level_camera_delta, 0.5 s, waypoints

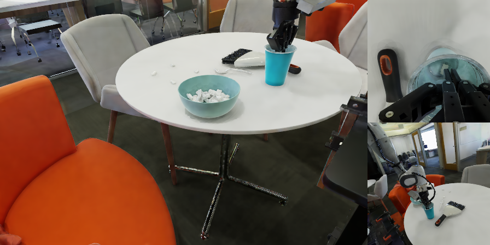R 285 282 726, 7 100 0, -77 5 -63, 5. Camera 372, -4 58 82, 100 7 0

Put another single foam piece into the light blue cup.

R496506507503502499503
